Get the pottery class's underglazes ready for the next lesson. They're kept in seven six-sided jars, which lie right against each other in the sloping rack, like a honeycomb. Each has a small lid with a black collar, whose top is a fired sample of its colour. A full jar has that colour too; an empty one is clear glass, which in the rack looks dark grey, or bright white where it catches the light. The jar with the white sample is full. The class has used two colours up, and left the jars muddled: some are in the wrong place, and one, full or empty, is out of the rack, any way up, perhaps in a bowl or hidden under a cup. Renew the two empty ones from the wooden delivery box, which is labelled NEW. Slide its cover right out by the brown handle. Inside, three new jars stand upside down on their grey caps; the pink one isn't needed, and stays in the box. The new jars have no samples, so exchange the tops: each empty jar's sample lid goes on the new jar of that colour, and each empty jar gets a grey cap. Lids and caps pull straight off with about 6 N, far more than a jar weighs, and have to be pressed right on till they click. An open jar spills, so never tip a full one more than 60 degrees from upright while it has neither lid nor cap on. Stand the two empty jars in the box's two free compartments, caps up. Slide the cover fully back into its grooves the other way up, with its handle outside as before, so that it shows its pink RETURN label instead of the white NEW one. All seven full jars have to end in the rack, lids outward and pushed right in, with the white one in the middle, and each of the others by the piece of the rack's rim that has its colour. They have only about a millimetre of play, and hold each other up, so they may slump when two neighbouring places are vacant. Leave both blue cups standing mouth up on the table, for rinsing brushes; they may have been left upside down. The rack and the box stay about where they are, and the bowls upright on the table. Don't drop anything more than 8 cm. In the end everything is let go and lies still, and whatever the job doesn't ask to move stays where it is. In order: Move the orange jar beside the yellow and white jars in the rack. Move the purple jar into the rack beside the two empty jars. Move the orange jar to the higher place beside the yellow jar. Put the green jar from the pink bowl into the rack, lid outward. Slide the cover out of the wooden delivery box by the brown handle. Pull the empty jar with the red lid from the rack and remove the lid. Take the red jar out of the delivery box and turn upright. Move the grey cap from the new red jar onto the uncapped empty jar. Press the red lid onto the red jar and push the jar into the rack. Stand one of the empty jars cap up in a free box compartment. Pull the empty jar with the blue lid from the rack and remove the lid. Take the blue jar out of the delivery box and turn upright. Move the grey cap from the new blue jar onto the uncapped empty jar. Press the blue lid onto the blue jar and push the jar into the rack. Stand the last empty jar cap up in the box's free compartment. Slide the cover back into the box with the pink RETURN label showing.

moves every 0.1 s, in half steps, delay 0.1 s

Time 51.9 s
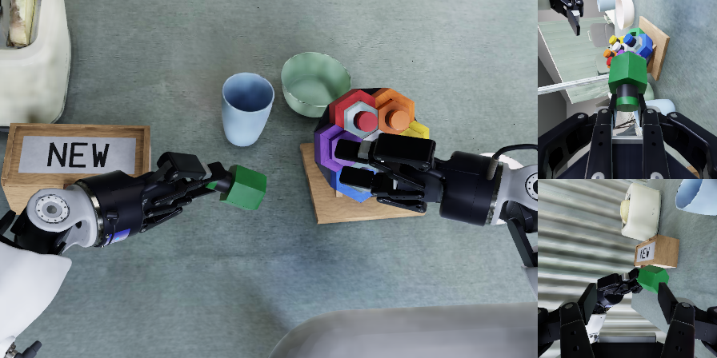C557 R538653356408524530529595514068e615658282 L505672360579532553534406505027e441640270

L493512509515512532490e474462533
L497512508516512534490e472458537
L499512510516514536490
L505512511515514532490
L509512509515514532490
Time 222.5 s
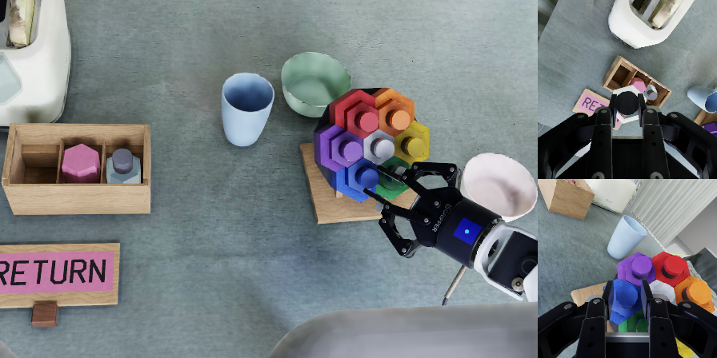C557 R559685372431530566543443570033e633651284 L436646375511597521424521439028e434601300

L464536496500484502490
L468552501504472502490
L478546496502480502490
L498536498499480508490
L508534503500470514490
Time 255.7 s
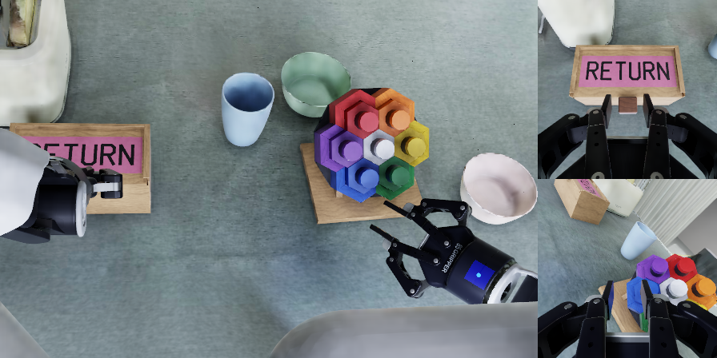C557 R560685358431530566543443570033e638650273 L460679362495575566400501491041e436583305

L456504493
L450504495
L462502496
L468502497
L474502497
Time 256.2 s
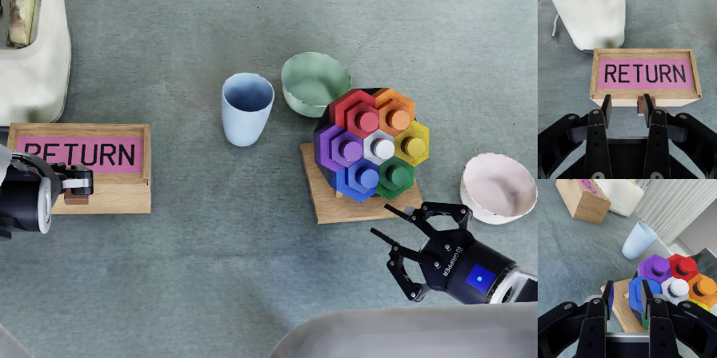C557 R560685357431530566543443570033e638649273 L452678361495575566400501491041e432580301

L480502498
L484502498
L486504498
L486504498
L488504497e489508487
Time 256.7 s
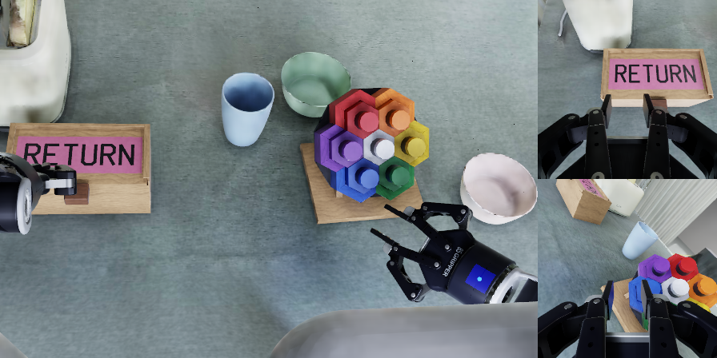C557 R560685357431530566543443570033e638649273 L447678361495575566400501491041e431580299

L488504497e489508487
L486504497
L492502499
L496502498
hold
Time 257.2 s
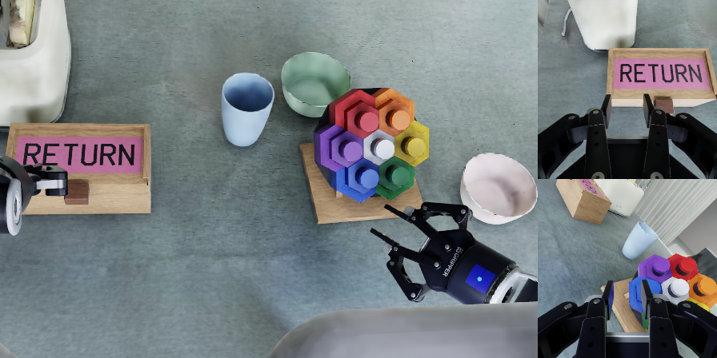C557 R560685357431530566543443570033e638649273 L445679361495575566400501491041e429581298

hold
hold
hold
hold
hold
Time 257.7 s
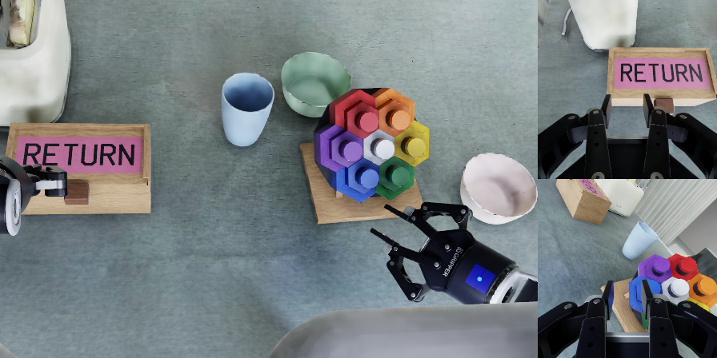C557 R560685357431530566543443570033e638649273 L445679360495575566400501491041e429581297

hold
hold
hold
hold
hold
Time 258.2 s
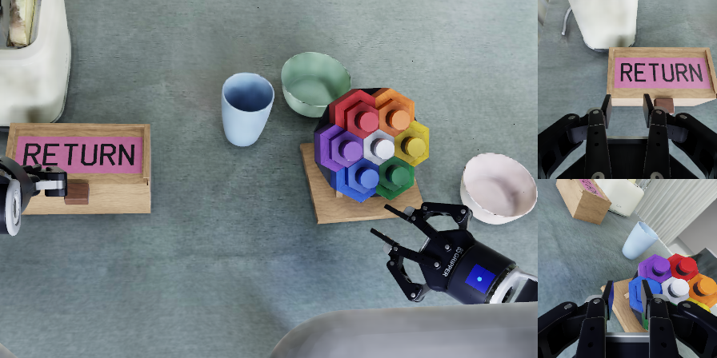C557 R560685357431530566543443570033e638649273 L445679360495575566400501491041e429581297

hold
hold
hold
hold
hold
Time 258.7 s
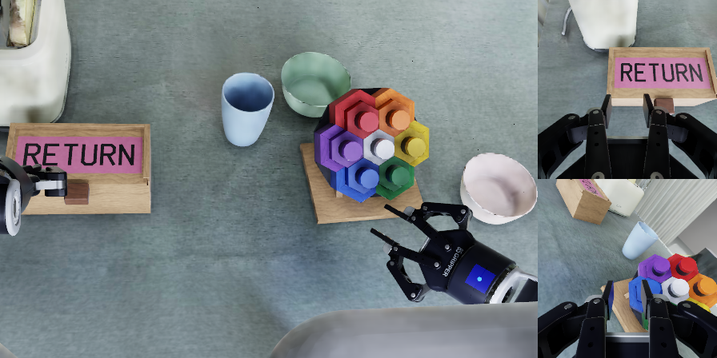C557 R560685357431530566543443570033e638649273 L445679360495575566400501491041e429581297

done
